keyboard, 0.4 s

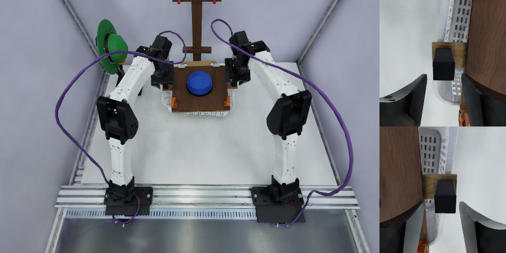R 180 687 596, -1 89 46, 100 0 2, 50. L -142 686 586, -2 89 46, 100 1 3, 49. Camera 842, -3 88 47, 100 4 0

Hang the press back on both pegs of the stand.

R> f6 w11 L> a1 f6 w11
